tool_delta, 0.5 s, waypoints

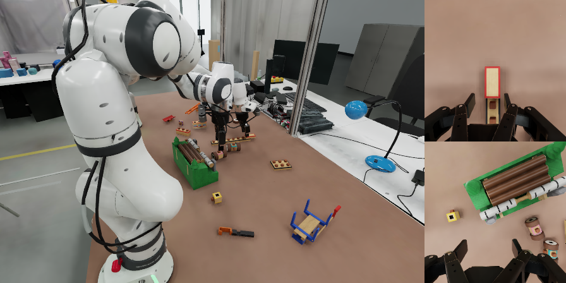R 31 516 795, -2 100 -1, -11 1 99, 84. L 208 666 1158, 24 97 8, 24 2 -97, 56. Camera 716, 0 53 85, 100 0 0

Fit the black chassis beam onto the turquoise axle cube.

R500500500500500500499 L506505521498501499499
